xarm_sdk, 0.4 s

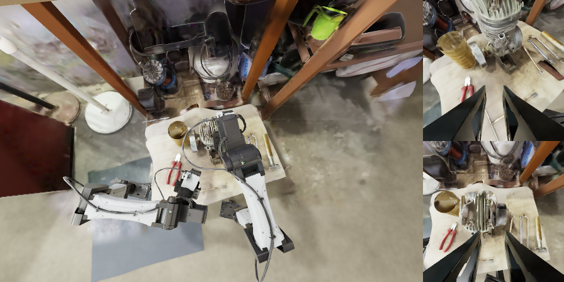R 321 -139 318, 51 20 -83, 37 -93 1, 39. L 140 -42 206, 74 -5 -68, -13 -99 -7, 30. Camera 136 -127 877, 25 5 -97, 20 -98 0
right.set_servo_cartesian([320.5, -138.8, 318.2, 179.5, -33.4, 21.7])
right.set_gripper_position(341)
left.set_servo_cartesian([140.1, -42.1, 205.8, -174.0, -47.2, -12.2])
left.set_gripper_position(261)

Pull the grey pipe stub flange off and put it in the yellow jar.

right.set_servo_cartesian([319.5, -138.2, 319.2, 179.7, -33.6, 22.0])
right.set_gripper_position(349)
left.set_servo_cartesian([192.1, -74.5, 216.5, -193.2, -55.7, 21.9])
